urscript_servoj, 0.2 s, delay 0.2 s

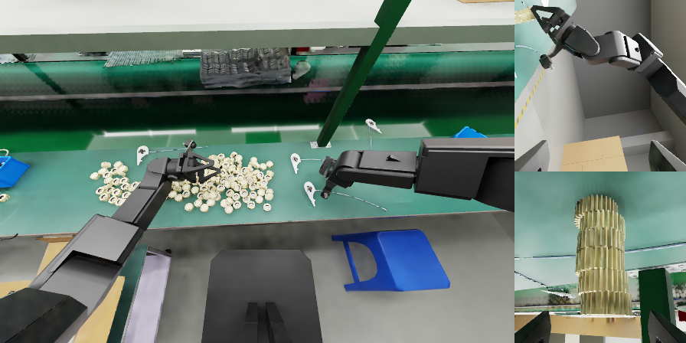R joints -54 38 99 -88 29 61 46, 552 -287 87, 60 -36 -71, 50 87 -2, 59. L joints 12 -28 -20 70 125 -24 -83, 483 159 204, 1 -100 9, -14 8 99, 60. Torso joints 22. Base. Camera 218 24 641, 50 0 -87, 0 -100 0
servoj([-0.9439, 0.6619, 1.7355, -1.5361, 0.5021, 1.0648, 0.8087]) # right
rq_move(104) # right
servoj([0.2017, -0.4828, -0.3504, 1.2271, 2.1819, -0.4111, -1.4456]) # left
rq_move(103) # left
set_torso([0.022])
set_base([0.000, 0.000, 0.0000])

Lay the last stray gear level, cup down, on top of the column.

servoj([-0.9512, 0.7179, 1.6417, -1.6999, 0.3391, 1.2185, 0.9649]) # right
rq_move(101) # right
rq_move(101) # left
set_base([0.000, 0.000, -0.0002])
